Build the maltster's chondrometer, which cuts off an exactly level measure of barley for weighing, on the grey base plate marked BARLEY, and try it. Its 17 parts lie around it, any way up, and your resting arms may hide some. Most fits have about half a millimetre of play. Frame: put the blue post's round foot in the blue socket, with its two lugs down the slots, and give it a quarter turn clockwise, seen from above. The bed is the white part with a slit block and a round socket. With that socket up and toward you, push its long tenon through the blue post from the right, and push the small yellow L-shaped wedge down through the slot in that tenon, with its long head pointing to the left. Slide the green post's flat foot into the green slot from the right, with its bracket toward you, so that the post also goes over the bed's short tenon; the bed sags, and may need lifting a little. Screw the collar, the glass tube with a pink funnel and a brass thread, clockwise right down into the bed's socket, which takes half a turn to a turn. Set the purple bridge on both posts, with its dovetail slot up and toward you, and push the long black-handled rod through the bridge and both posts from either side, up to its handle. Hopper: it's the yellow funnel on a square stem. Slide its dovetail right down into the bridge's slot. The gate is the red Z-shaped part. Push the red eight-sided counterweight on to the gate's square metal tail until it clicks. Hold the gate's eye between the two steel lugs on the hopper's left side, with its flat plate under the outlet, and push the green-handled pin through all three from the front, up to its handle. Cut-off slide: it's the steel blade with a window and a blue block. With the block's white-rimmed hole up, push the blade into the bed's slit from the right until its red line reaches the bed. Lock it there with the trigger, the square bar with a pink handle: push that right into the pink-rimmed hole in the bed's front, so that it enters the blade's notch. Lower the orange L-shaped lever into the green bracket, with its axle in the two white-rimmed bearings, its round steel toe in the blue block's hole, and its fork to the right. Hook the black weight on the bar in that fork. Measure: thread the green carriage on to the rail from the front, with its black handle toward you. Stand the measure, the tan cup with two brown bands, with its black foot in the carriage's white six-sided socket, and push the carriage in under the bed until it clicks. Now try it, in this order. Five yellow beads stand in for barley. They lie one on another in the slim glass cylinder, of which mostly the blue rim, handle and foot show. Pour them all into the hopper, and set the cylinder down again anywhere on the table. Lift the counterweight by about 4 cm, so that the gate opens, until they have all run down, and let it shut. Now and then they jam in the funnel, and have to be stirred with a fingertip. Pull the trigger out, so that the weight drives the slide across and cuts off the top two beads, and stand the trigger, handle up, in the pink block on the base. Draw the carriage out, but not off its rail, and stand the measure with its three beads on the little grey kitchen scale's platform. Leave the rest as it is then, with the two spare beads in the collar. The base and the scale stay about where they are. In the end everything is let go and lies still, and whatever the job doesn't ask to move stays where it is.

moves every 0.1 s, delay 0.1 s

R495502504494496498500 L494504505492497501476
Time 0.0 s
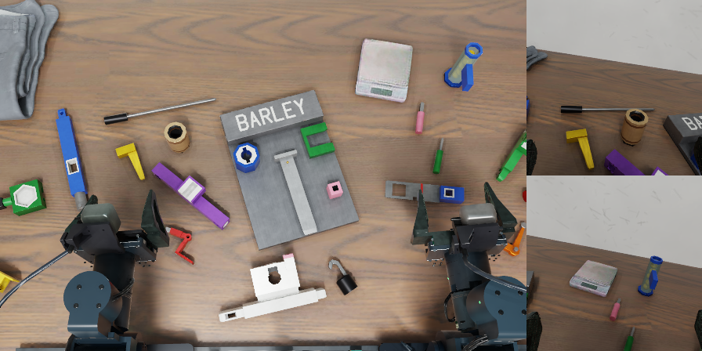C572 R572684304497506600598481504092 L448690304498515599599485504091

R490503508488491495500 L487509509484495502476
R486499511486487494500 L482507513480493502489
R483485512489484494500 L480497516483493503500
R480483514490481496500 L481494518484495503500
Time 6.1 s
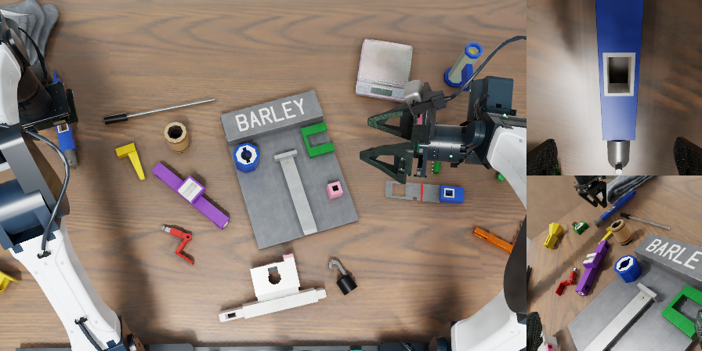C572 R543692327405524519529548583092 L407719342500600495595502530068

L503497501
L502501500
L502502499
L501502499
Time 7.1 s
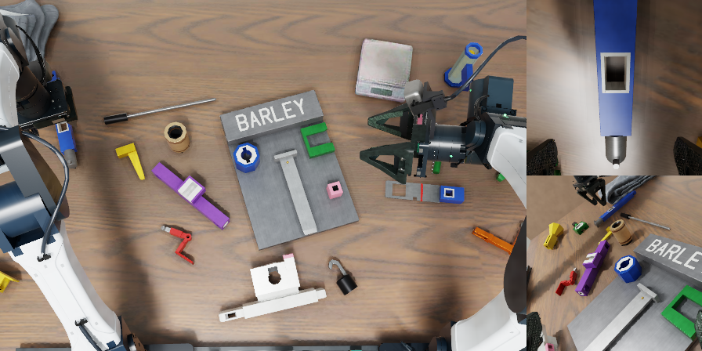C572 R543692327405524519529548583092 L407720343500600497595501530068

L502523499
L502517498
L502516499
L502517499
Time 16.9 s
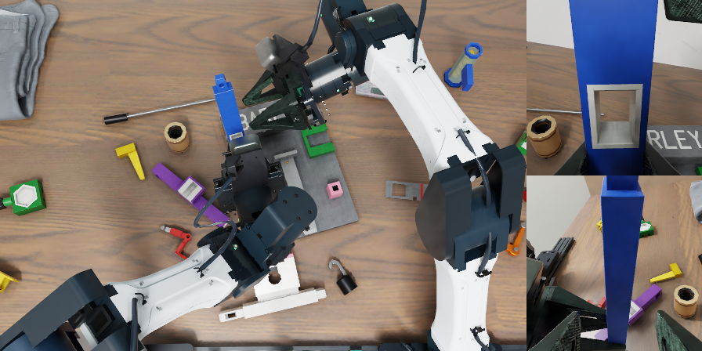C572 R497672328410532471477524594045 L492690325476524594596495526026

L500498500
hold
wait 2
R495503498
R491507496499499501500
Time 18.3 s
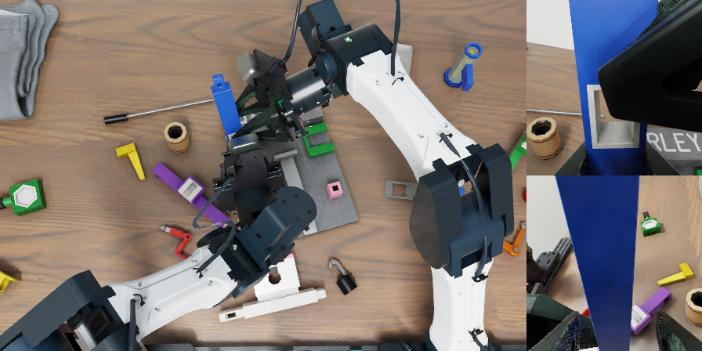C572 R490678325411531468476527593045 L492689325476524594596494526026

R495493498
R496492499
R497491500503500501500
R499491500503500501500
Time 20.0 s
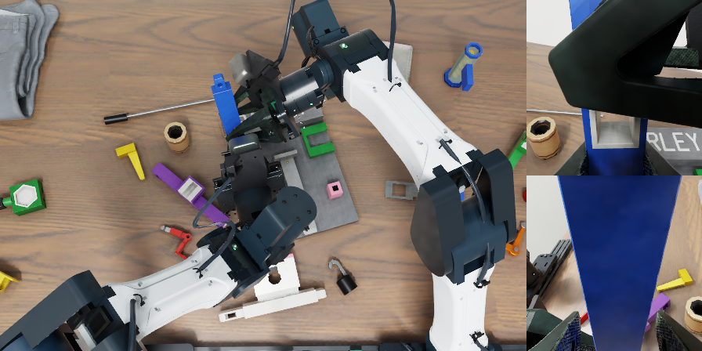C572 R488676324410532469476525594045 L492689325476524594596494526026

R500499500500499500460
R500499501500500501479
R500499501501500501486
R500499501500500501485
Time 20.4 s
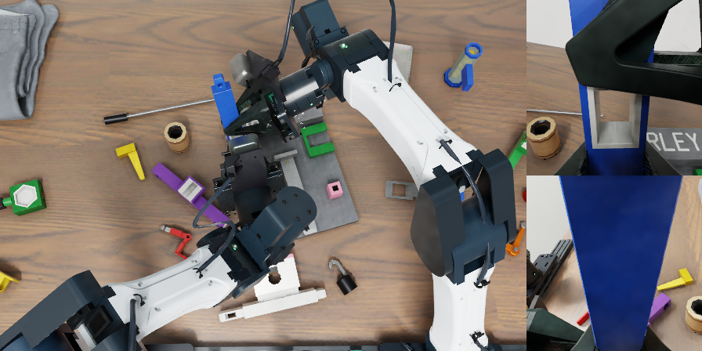C572 R488676324410532469476525594016 L492689325476524594596494526026

R500499501500500501485
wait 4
L500500500500500501514
L500500500500500501514
L500500500500500500512
L499502499
L499503499
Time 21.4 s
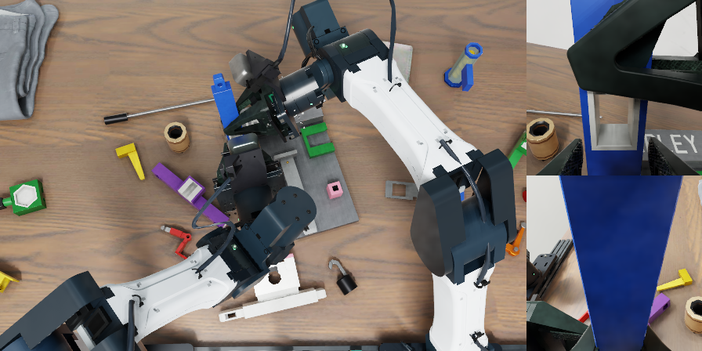C572 R488676324410532469476525594016 L492689325476524594596493526038

L499503499
L501501494
L502500488
L504497483
L503494483
L502494485502498498500
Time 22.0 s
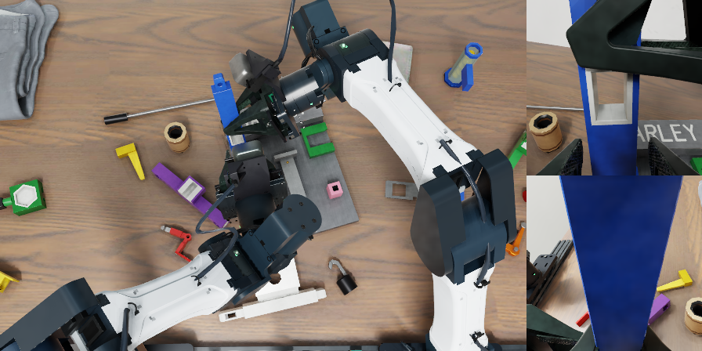C572 R488676324410531469476525594016 L493689320477525594597496524038

L501494488502497498500
L502494490502498498500
L503491492503498497500
L504489492503498497500
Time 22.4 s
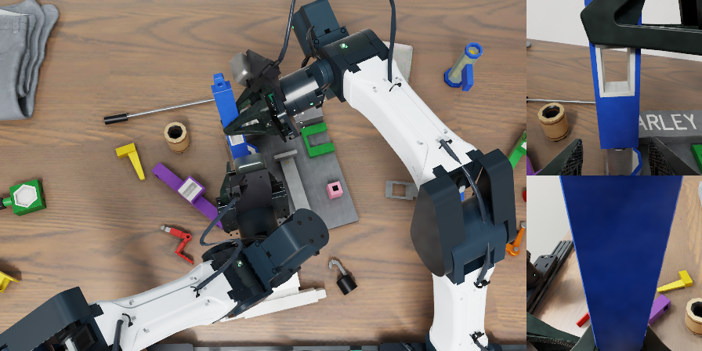C572 R488676324410531469476525594016 L493689316477526594597497525038

L504490493503498497500
L505489495503498496500
L504490497503498496500
L504490500503498496500
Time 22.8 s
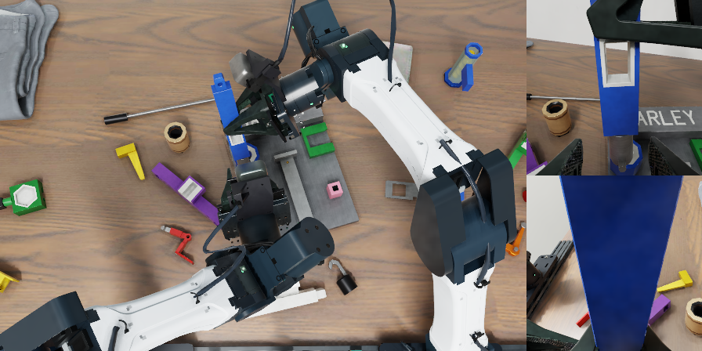C572 R488676324410531469476525594016 L494689314476526594597497525038

L503491501503499497500
L503492501503499498500
L503492501
L502493500
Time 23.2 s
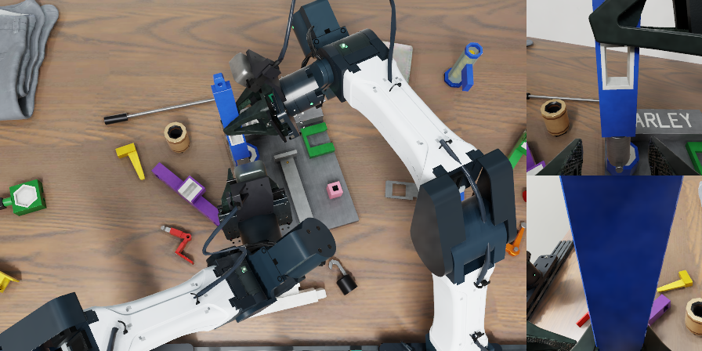C572 R488676324410531469476525594016 L494688314476525594596495526038

L503494500
L502496500
L501498500
hold
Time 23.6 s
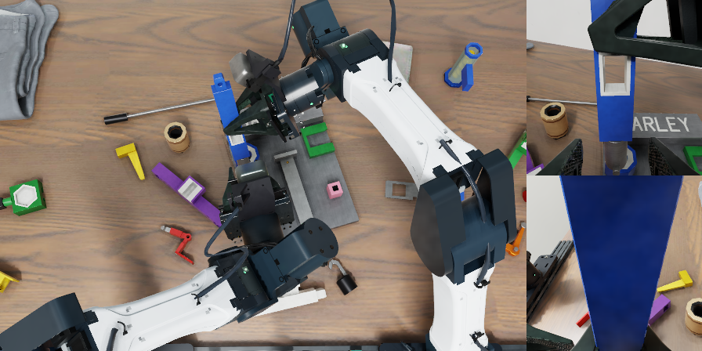C572 R488676324410531469476525594016 L494687314476524594596494526038

hold
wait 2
R505512508507499504490 L494501501495506502500
R510523517513499508490 L487501501490512505500
R509524513510499506490 L488504500490512505500
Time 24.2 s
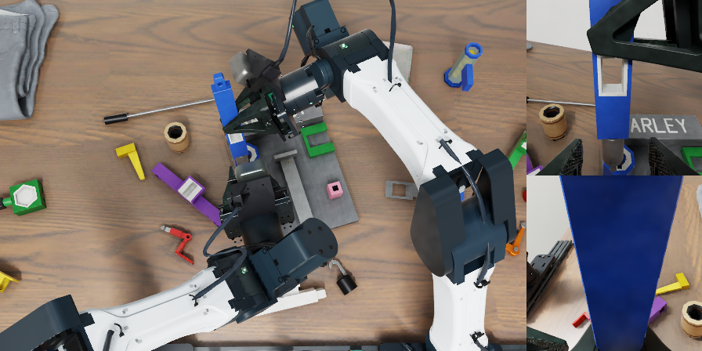C572 R488676326409529470474516595016 L494684314479525595597492524038

R510530512508499505490 L486514498487515511500
R509533511509498506490 L487522497484519515500
R506534508508498505490 L482523497482522517540
R506535506505499503490 L484521498483525517540
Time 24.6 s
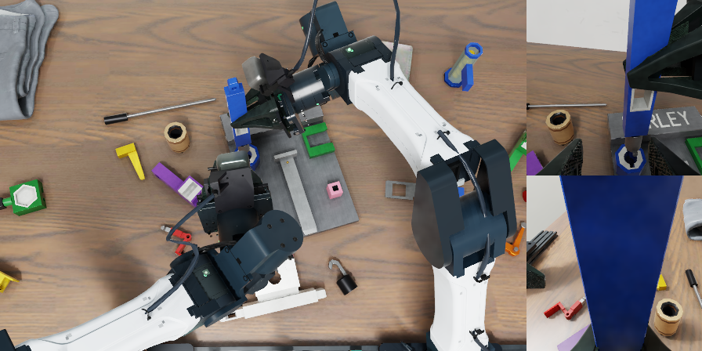C572 R490684330407526473473503596016 L487682314488532594599500513059

R504530502 L486524497483527519531
R503526499 L487526496483528520513
R503520499 L488527496483528521506
R503516499 L489527497483529520500
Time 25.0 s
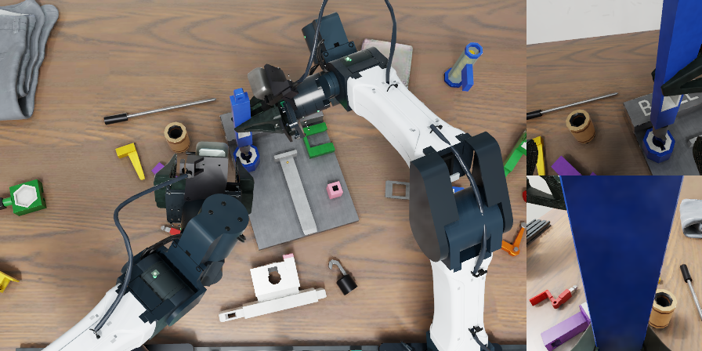C572 R491689331407526473472500596016 L478683315499543590599516494090

R503513500 L490527497482529519500
R503512500 L491523498482530517500
R503512500 L493516500483531513500
R503512500 L495509502485531509500
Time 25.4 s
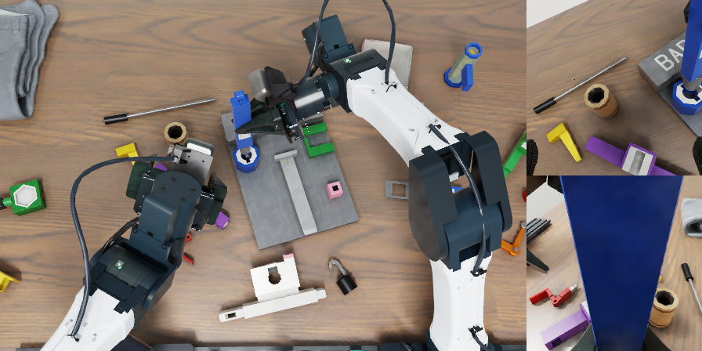C572 R491691331407526473472500596016 L468690316505562578590531469090

R502510501 L496511503484532506500
R501506500 L496513502483533503500
R500502500 L497511503484532497500
L498508504486532492500
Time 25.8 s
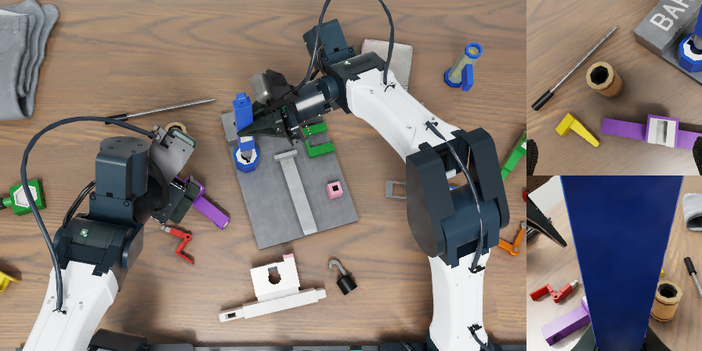C572 R492693331407526473472502596016 L461693317514577563581528448090

L500507504488531487500
L502505504490530482500
L504503505493527478500
L505501506495524475500
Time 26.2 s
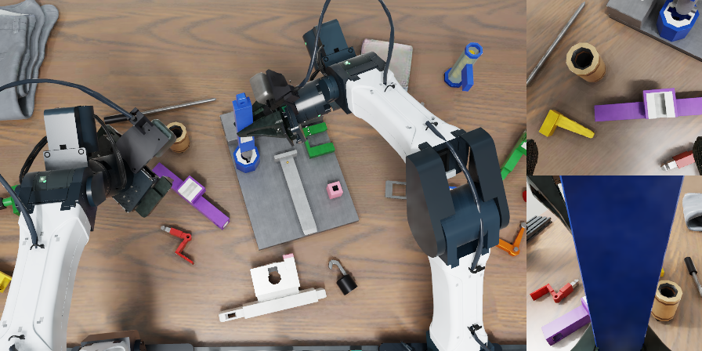C572 R492693331407526473472502596016 L455697318535584542570507429090

L507499507498521472500
L507498508499518470500
L508496508501514468500
L508495509502511467500
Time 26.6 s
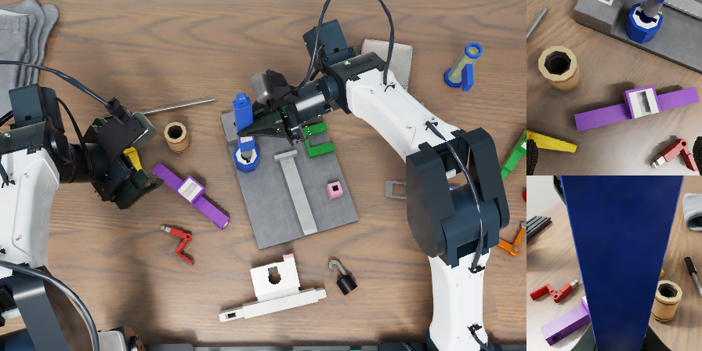C572 R492693331407526473472502596016 L454700320559576527557484420090

L508493510503508467500
L508492512504505466500
L508492513505502466500
L507492514505499466500
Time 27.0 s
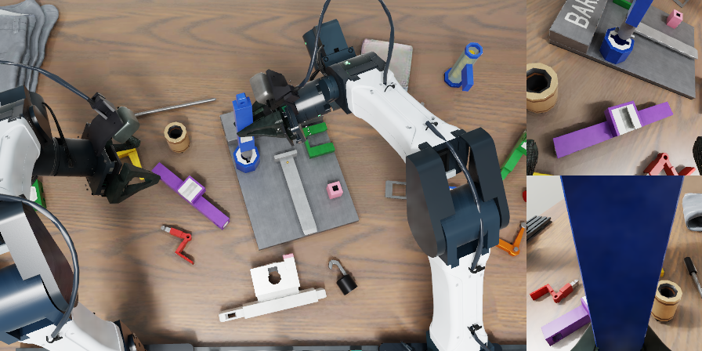C572 R492693331407526473472502596016 L455701321580558518545464418090

L507492516505496468500
L506491517505494470500
L504491516505493476500
L500492514506493483500
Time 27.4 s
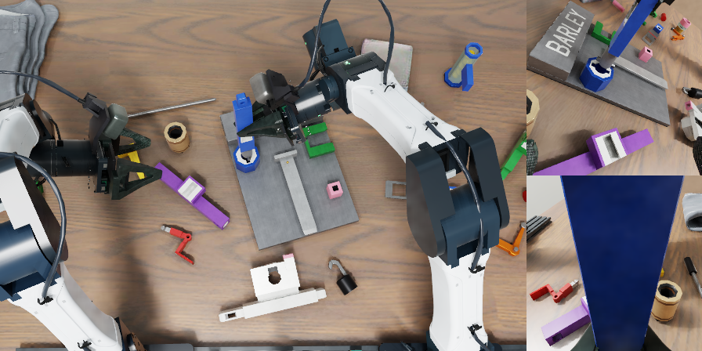C572 R492693331407526473472502596016 L458701323592535517534451419090

L498492511506494489500
L497493509504494491500
L497496507502494492500
L497497506501495492500
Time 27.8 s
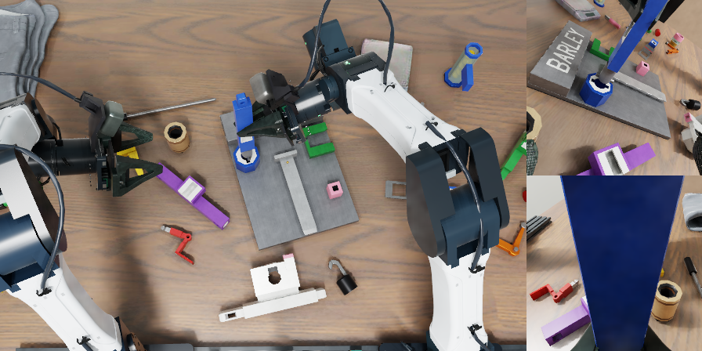C572 R492693331407526473472502596016 L458699325593530520533453418090

L498498505500496494500
L499498504501497496500
L500497503501498498500
hold
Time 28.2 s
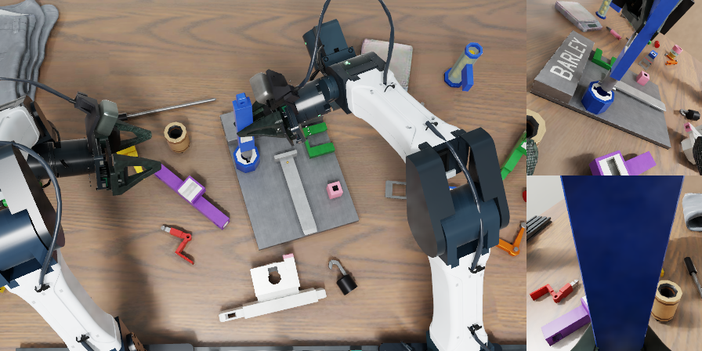C572 R492693331407526473472502596016 L458699326594526523533451419090

hold
hold
hold
hold
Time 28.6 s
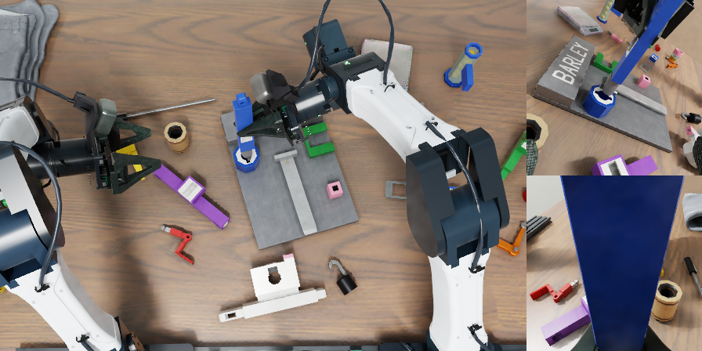C572 R492693331407526473472502596016 L458699326594526524534452419090

hold
hold
hold
hold
hold
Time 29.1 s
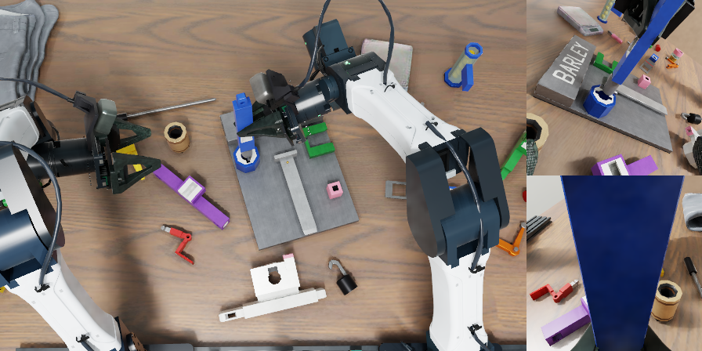C572 R492693331407526473472502596016 L458699326594526524534452419090

R500501500
R500503500500499501490
R500505500
R499506500
R499505500
R499504499501499501490
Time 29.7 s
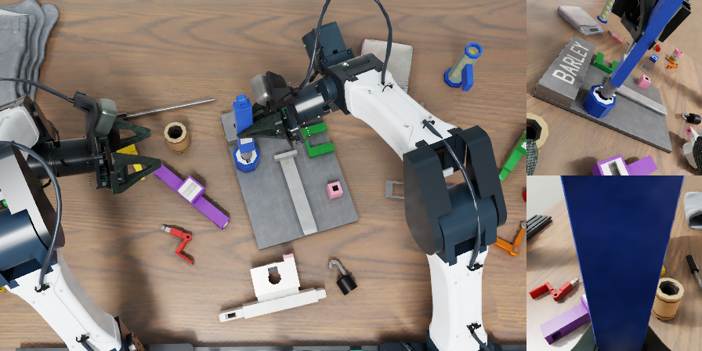C572 R491695331407525472472502596016 L458699326594526524534451419090

R500503499
R500503499
R500502499
R500502499
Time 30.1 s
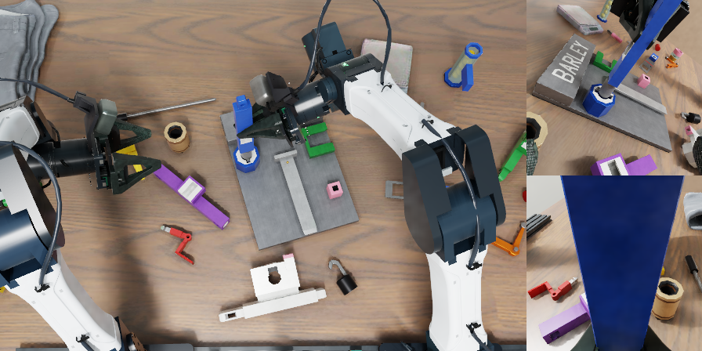C572 R491695331407525472472501596016 L458699326594526523534451419090

hold
hold
hold
hold
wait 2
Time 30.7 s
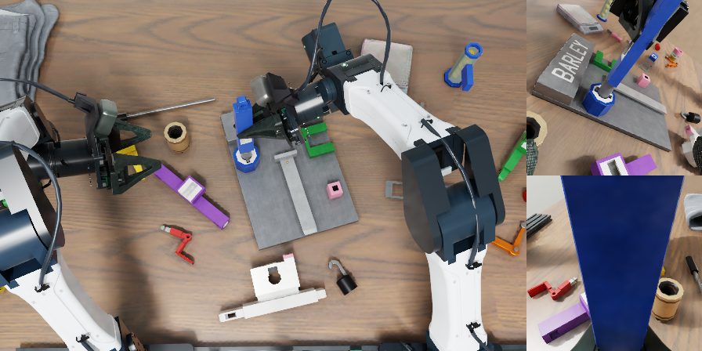C572 R491695331407525472471501596016 L458699326594526523534451419090

R501502499
R501503499
R501505499
R501507499
R501506499
R501505499
R501505499
